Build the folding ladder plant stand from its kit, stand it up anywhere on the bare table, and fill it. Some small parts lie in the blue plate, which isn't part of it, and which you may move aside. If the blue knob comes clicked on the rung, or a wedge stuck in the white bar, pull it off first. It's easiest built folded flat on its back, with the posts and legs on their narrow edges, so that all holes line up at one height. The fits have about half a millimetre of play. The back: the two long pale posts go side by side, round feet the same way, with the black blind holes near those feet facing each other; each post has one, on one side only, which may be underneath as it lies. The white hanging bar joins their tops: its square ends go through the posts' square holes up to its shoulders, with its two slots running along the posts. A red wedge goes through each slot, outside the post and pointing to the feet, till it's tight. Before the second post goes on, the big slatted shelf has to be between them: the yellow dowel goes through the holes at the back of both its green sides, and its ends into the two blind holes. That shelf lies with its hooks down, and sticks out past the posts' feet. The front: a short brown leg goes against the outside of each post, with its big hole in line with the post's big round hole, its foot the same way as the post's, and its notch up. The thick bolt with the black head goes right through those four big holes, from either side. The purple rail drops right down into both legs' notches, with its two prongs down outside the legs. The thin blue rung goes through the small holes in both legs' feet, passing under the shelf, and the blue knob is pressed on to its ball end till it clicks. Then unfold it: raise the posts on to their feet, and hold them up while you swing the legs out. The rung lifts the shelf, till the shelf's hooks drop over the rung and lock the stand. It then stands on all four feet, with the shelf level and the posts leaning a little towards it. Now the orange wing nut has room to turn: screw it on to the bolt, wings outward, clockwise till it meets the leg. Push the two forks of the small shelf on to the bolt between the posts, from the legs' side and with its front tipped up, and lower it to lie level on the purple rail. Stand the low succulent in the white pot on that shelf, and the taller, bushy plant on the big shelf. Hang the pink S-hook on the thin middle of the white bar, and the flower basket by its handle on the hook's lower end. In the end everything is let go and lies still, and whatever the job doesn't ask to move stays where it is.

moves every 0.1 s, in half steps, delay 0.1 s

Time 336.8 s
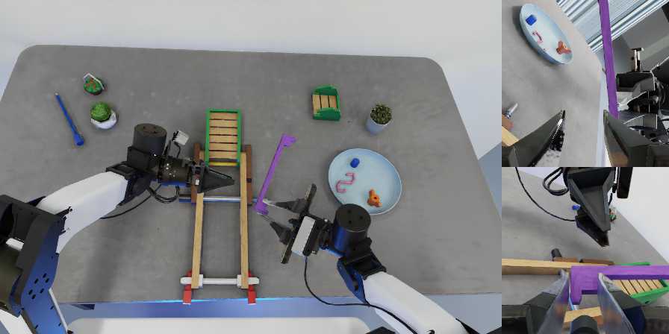C561 R522671321416522549535453581022 L508668335598520495513420442032

R498502493 L519476503489490491500
R498500496 L516480503492492491500
R498500496 L512482505494492492500
R498500496 L512482505495492493500
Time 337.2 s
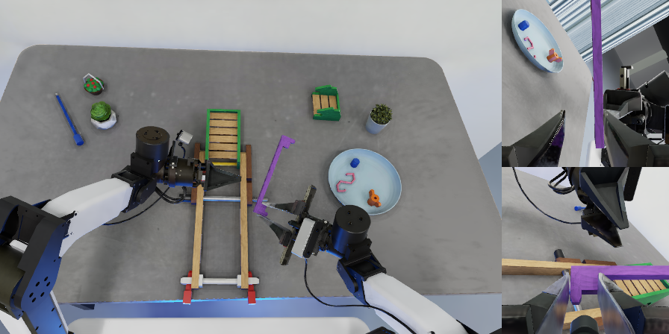C561 R522671320415522548534453582022 L511665335599515498511415449032

R498500496 L513486503494494495500
R498500496 L513484503495494493500
L507490504498494496500
L503494505
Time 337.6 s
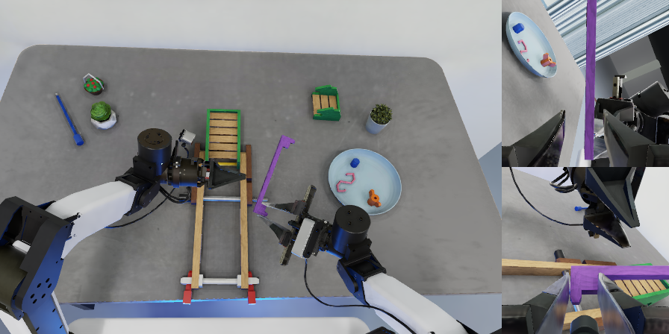C561 R521671320415522548534453582022 L513663335599512500510412454032

L501496506
L499496504
L499496504
L499496504
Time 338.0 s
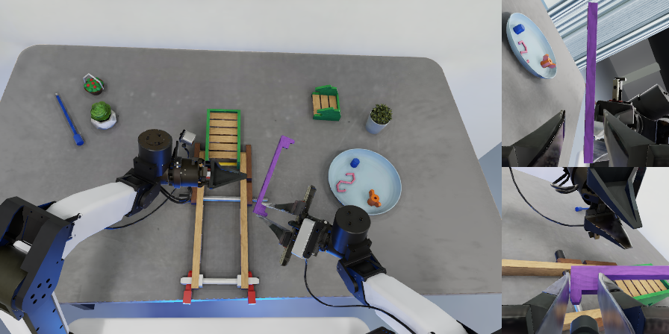C561 R521671320415522548534454582022 L514662335599512500510411455032

L499496504
L499496504
L500496503
hold
hold
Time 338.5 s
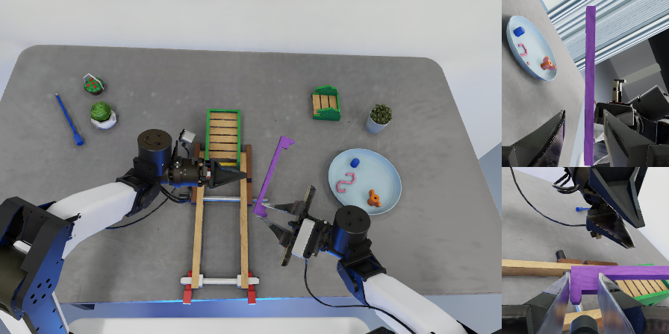C561 R521671320415522547534454582022 L514662336599511501511412454032

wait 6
L517498501502504501500
L536496504503506503500
L546498504503506505500
L541502503502504507500
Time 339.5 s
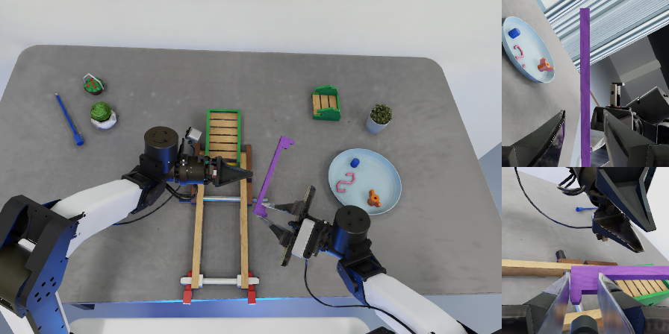C561 R521671320415522547534454582022 L518661336599512499510413452032

L533504504501504506500
L529506503
L523506504
L519504503
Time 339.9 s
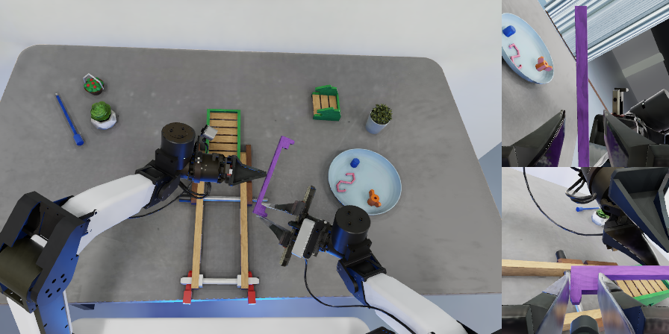C561 R521671320415522547534454582022 L525661336599514497511414451032

L516504503
L516504503
L516504503
L516502503
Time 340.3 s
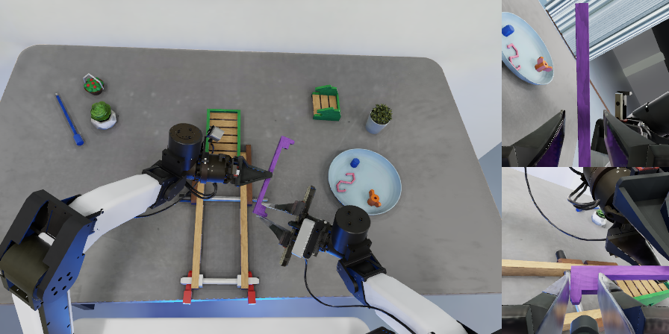C561 R521671320415522547534454582022 L527662336599515497511414451032

L512502502
L506500502
L502500504502500501468
L500500503502500501468
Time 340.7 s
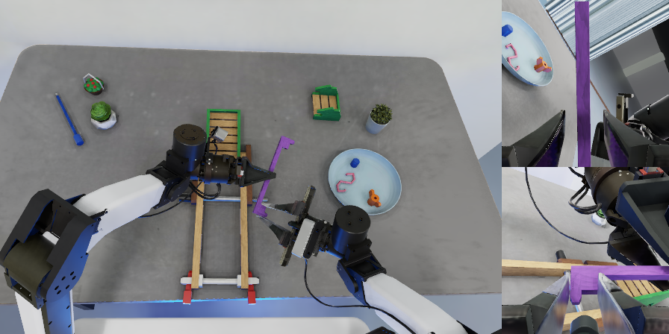C561 R521671320415522547534454582022 L529662336599515497511414451025

L500502503500500500482
L500502500500500500491
L500500500500500500491
L502502501500500500491
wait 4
R500502500500500500515
R500500500500500500515
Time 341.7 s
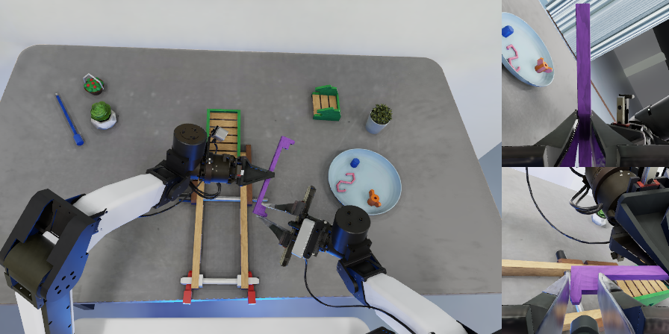C561 R521671320415522547534454582022 L529662336599515497512414451010

R500500500500500500512
hold
hold
hold
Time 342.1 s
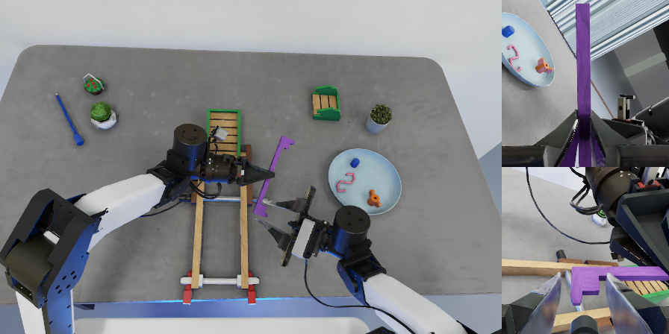C561 R521671320415522547534454582035 L529662336599515497512414451010

hold
R516496493
R531492484
R543488476
R546490473
R528498482 L496504502505504507491
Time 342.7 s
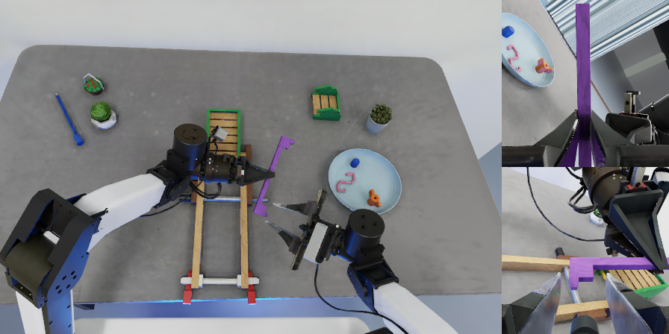C561 R528669317415521548535454582035 L529662337599515497512414451010

R509504489 L491508505509508511491
R501504496 L481520507515514520491
R501500498 L475528508518518525491
L472534508520522529491
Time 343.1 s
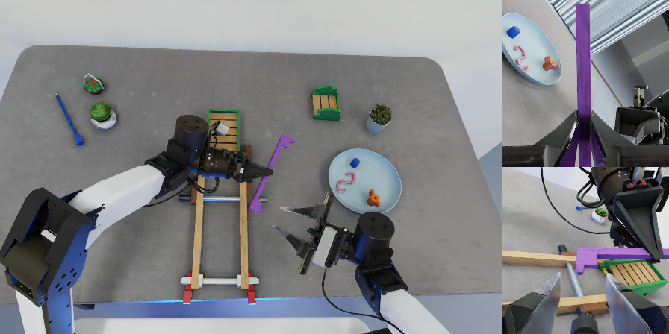C561 R530669315415522547534454582035 L527663339597523494515419443010

L472538505521524531491
L471538504521524531491
L468538504523522532491
L466538506521522534491
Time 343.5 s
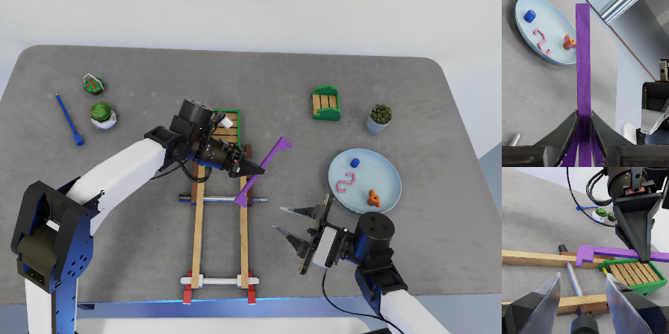C561 R530669315415522547534454582035 L523668341590541486520432430010

L466538506521522534491
L466538506521522534491
L466536506521522534491
L465534507521522534491
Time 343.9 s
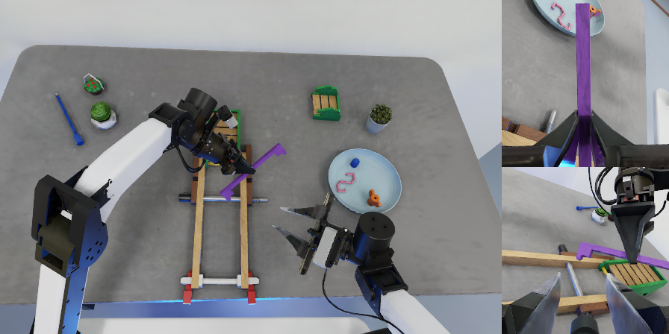C561 R530669315415522547534454582035 L518673344578560483522448417010

L466534506520522532491
L466534506520522532491
L466532506520522532491
L466532506520522532491
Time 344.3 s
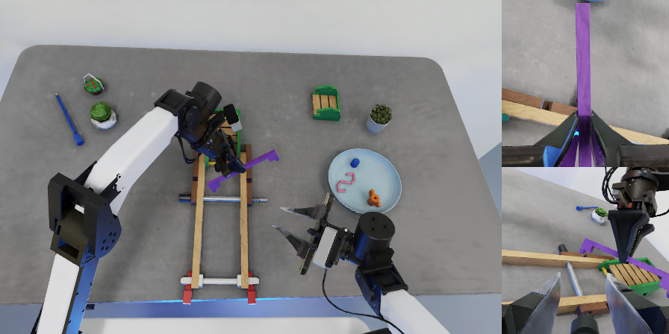C561 R530669315415522547534454582035 L511679348561578485518468407010

L468532507520522532491
L468532507520522532491
L468530507520520532491
L468528507520520532491
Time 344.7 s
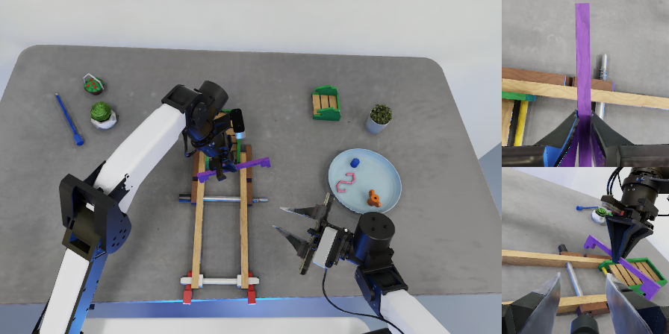C561 R530669315415522547534454582035 L507684351545589490510484402010

L470528508520520532491
L475534505514516524491
L482536500507512516491
L486534498504506511491
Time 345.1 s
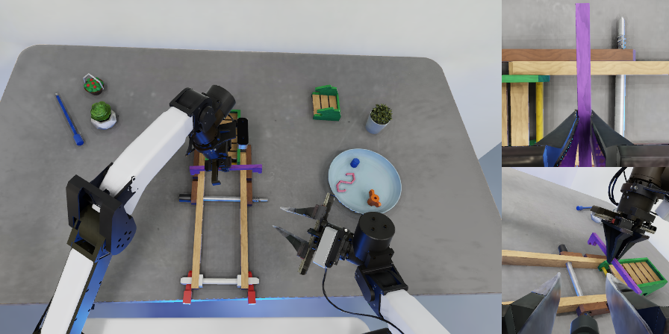C561 R530669315415522547534454582035 L502689353529596498501497400010

L491520498504504508491
L497514497
L498514496
L497516495
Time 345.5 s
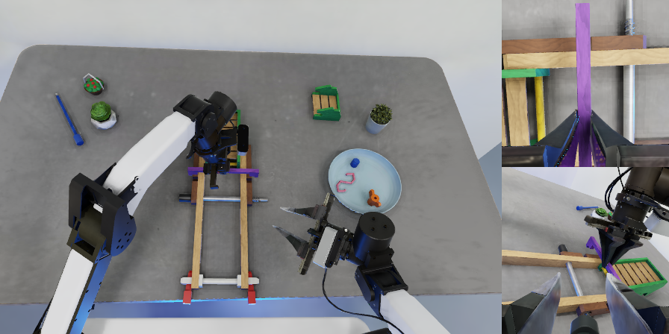C561 R530669315415522547534454582035 L501693354525597500498501400010

L497516495
L497516495
L497512495
L495504493
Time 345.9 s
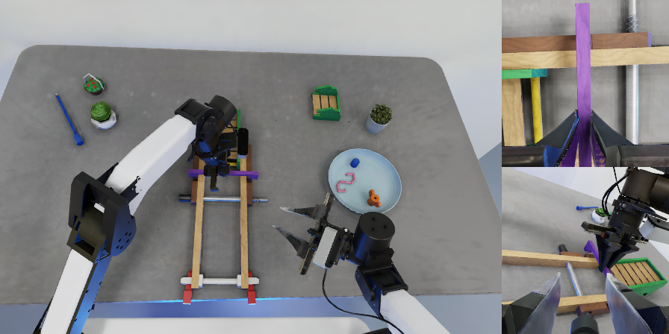C561 R530669315415522547534454582035 L501696354525597500498501400010

L495500493
L496500492
L495500493
L495502493
L495502493
L495500493
L495500493
L495500493
L495500493
L495500493
L495500493
L495500493
L495500493
L495500493
L495500493
L495500493
L495500493
L497500495
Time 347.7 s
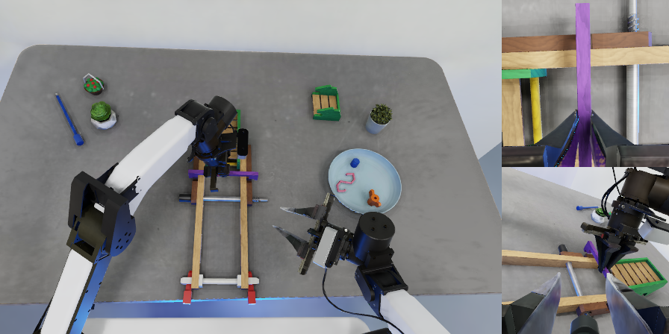C561 R530669315415522547534454582035 L501696354525597500498501400010

L498500496
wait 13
L499500502
L497500500
hold
hold
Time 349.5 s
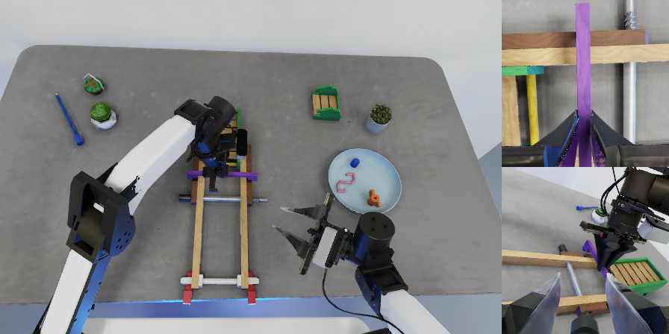C561 R530669315415522547534454582035 L500696353524597499498499400010

L500508500
L500512500
L500514503
L502514504
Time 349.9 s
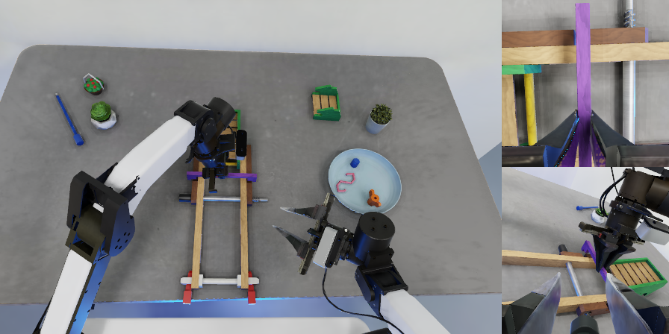C561 R530669315415522547534454582035 L500697353524597499498499400010

L500518503
L502520501
L502520501
L503518503
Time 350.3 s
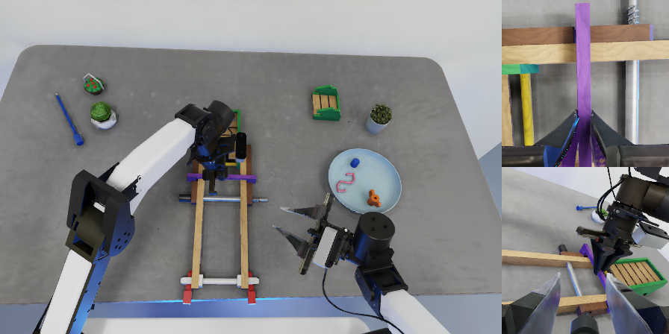C561 R530669315415522547534454582035 L500699353524597499498499400010

L502518501
L502520501
L500522500
L500516500
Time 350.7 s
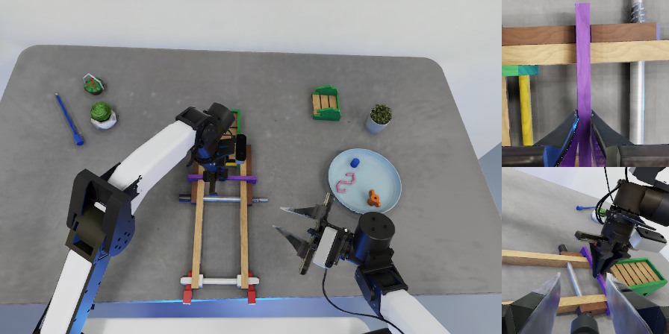C561 R530669315415522547534454582035 L500702353525597499498500400010

L500512500
L500508500
L500508500
L500508500
L500508500
L500508500
L500508500
L500506500
L500506500
L500506500
L500506500
L500506500
R505502504493502502500 L500504500
R509504508486506504500 L500500500
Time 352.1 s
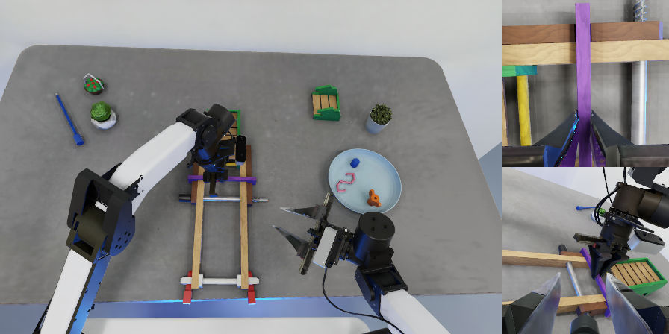C561 R530669315415522547534454582035 L500703353525597499498500400010

R514506514475512508500 L500500500499500502517
R517508517467516511500 L500500500499500502517
R521510518463520513500 L498498499499500502513
R525510521462522515500 L500494500
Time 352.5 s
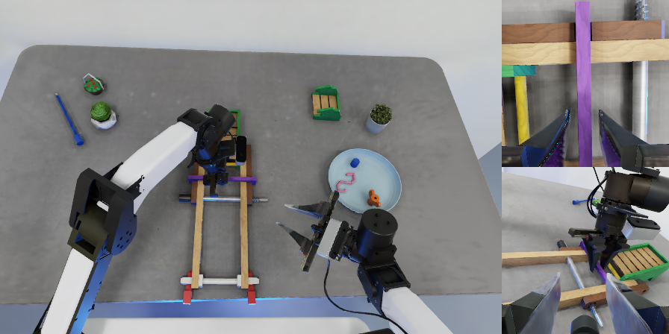C561 R533669317417525550542469585035 L500703353524597498498499400025

R525510523460522513500 L494476501
R525510523460522513500 L490458499
R525512521462524515500 L483444499
R525514521460524516500 L481436497
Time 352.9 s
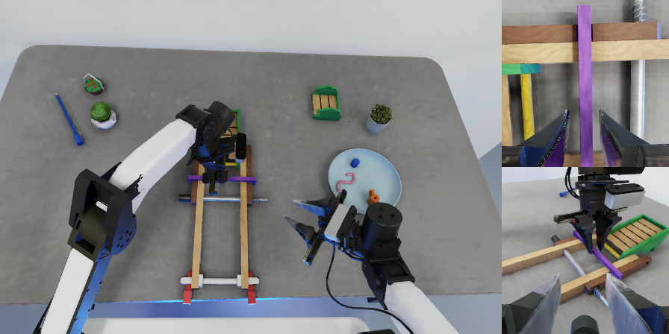C561 R537671321421530554554493584035 L500700354524597498499499400025

R525512523463524516500 L469450503501488498518
R525510523463524516500 L455468507503476497518
R526510522463526516500 L440484515504464498511
R526510522463526516500 L440488522507458498500
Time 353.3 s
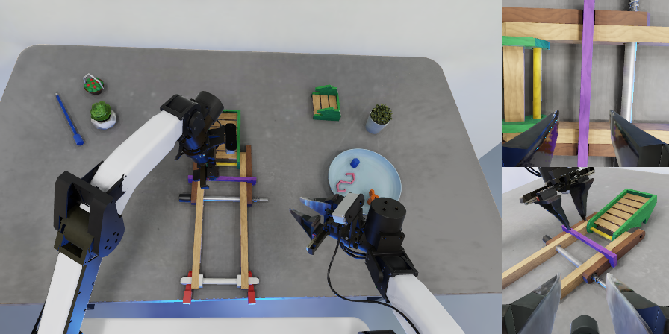C561 R541672325426535557565517574035 L493693354525597500507499400042

R526510522463526516500 L437488525508454496500
R525510521464526515500 L437488525508454496500
R525512521466526516500 L434488526510454498500
R526512522466528516500 L435490524510454498500
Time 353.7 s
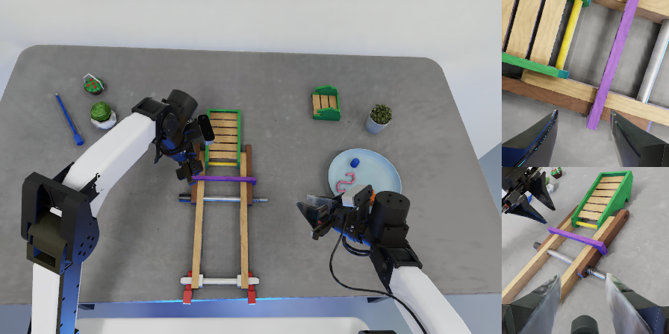C561 R545673328431541559572539557035 L481692357525596510534501406043

R525510523467528517500 L434488526510452498500
R526508525467530517500 L433488527510452498500
R526510522467530517500 L434488526508454499500
R528512523467528517500 L434490526508454499500
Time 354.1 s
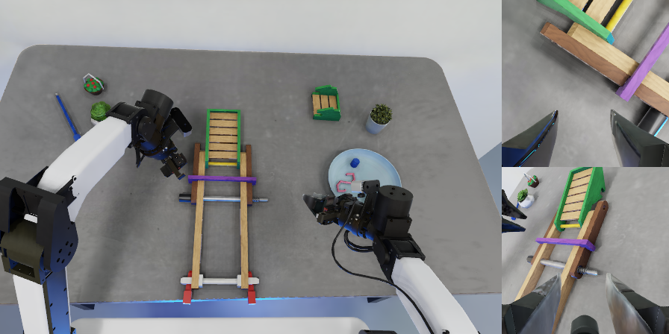C561 R549675332436546561574557534035 L470692360522595520559503419043

R526512522469528516500 L433490524508454499500
R526512522469530516500 L431490526510452498500
R526510522470532517500 L433488524510452498500
R529510522470532517500 L433490524510452498500
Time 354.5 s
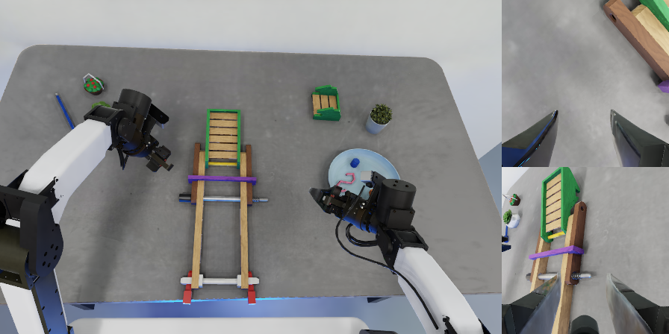C561 R553677336441552562571570509035 L458692363517595528579504439043

R526510522472530515500 L437490523508456499500
R523510519477526512500 L444490521508462499500
R518508515481522510500 L455488517508470499500
R514506512488514505500 L471488512507480501500
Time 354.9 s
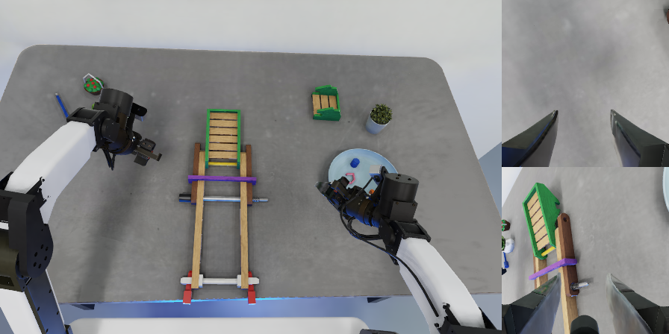C561 R557678339446557562564576486035 L448692366511594534592504460043

R512504510492512504500 L475488511506484502500
R512504510492510504500 L475490511504484501500
R512504510492510504500 L473490511504482501500
R511504509493510502500 L474490509506484502500
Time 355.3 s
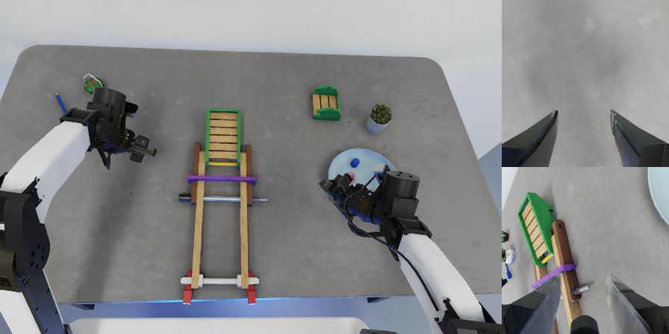C561 R559679341448559562559577477035 L444692367508593536595504469043

R509504508493510502500 L478490510506486502500
R511504509493510502500 L478490510506486502500
R511504509493510502500 L477490509506486502500
R509504508494508501500 L481490507506490502500
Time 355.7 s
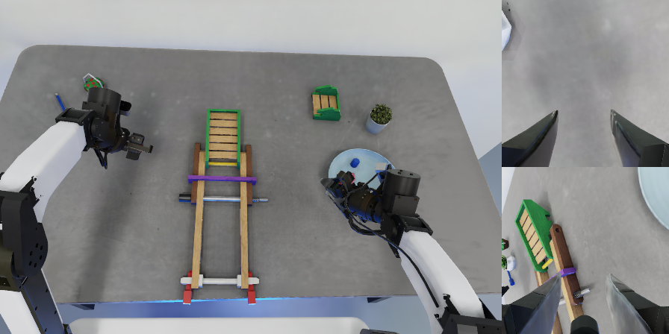C561 R560679342449560562556578471035 L441692368506593537597503476043

R508504506 L488490505503494503500
R506502505 L492488506503496503500
R506502505 L493488505
R506502505 L493490505
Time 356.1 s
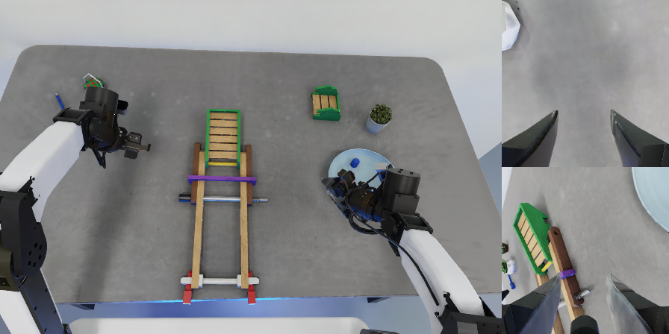C561 R561679342450561562554578468035 L440692369505593537598503479043

R505502504 L493492505
R503500505 L493492505
R505500504 L493490505
R505502504 L493490505
R503502505 L493490505
R503500505 L495490503
R503500505 L495490503
R503500505 L495492503
R503500505 L495492503
R514504512492512504500 L468492510506482502500
R521508518481524510500 L445492516507466501500
R526512519474532515500 L427494522510454501500
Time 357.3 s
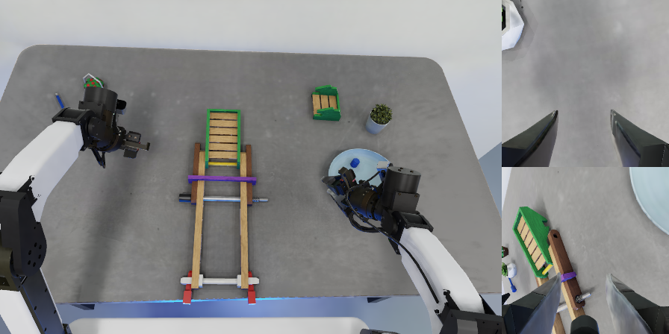C561 R562679343451562562552577463035 L438692369504592538599503484043

R527512517473534517500 L425496524510452501500
R526512516473534517500 L428498523508452499500
R527514517473534517500 L427500522507452501500
R527514517473536517500 L427498522510452501500
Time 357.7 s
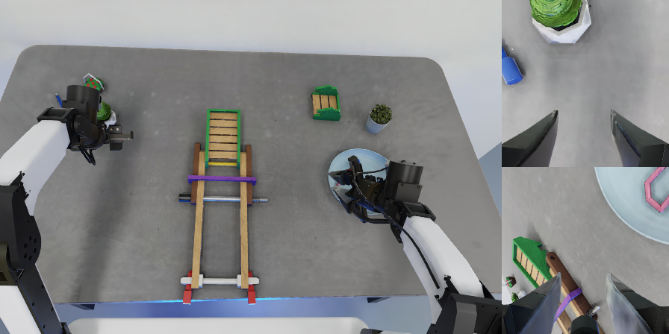C561 R566681347457567561535574443035 L426693373494591540599501512043

R527514517473536517500 L427500522510452501500
R527514517475536518500 L430500522510454501500
R528514516475536518500 L434500520509456502500
R527514515476538516500 L447498516507466501500
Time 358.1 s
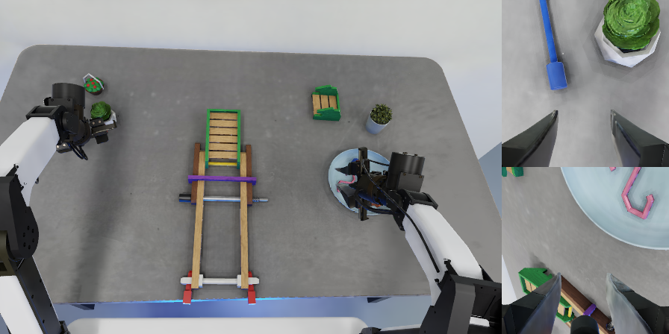C561 R571683351462572559513567427035 L414696376484590540592499538043

R527514515474538515500 L458496512506474502500
R527514517474538515500 L475492508505484504500
R528516516474538515500 L485490506503492505500
R528516513476540516500 L491488505503496505500
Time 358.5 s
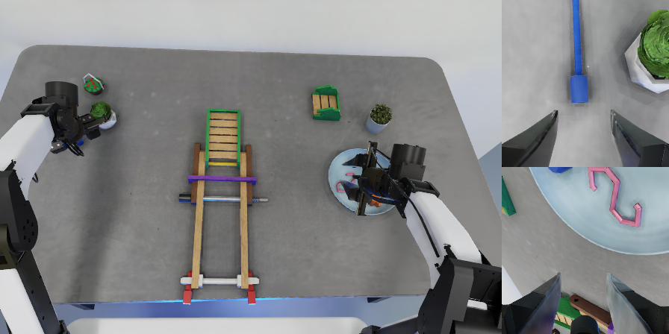C561 R576685355467576556489556418035 L409697378480590539587498550043

R528516513476540516500 L492490504503496505500
R527516515477540515500 L492490504503496505500
R527516515476540514500 L492490504502496504500
R528518513476540514500 L492490504
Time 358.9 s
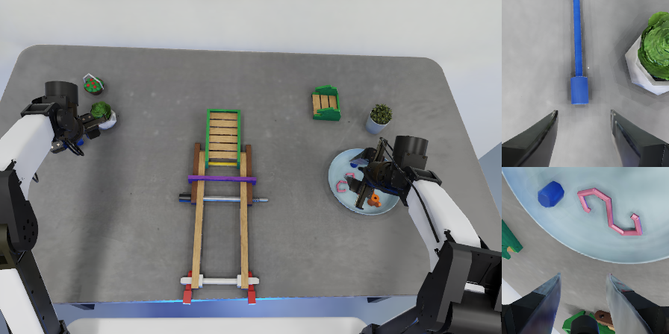C561 R581687358473580553465543417035 L409697378480590539586497550043

R528518513477542515500 L493490502
R528518510477542515500 L492490501
R529518512476542514500 L492490501503498505500
R529518512477542512500 L493490502503498505500
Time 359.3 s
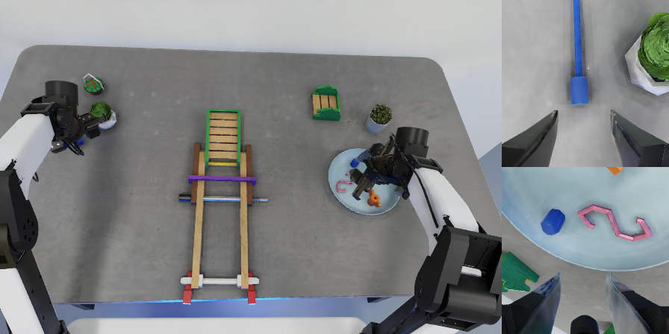C561 R586689362477584549443529423035 L409697378480590539586497550043

R528518510477542512500 L492490504503498505500
R526518509480542512500 L492488504503498505500
R523518506481538510500 L492488504503498505500
R519516503484530507500 L492488504503498505500
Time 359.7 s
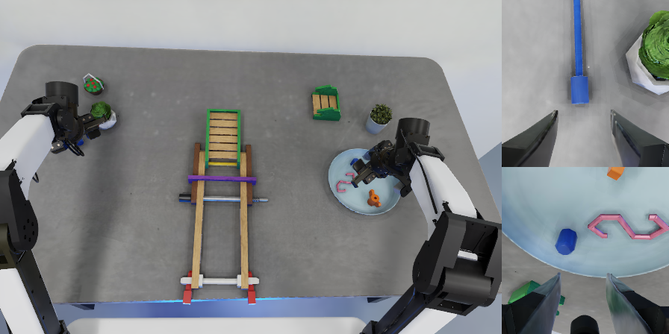C561 R590691365482588544424516437035 L409697378480590539586497550043

R516514503486524507500 L492488504503498505500
R514514502486522507500 L492488504503498505500
R514514502486522507500 L493490502
R513514497488518505500 L496492502
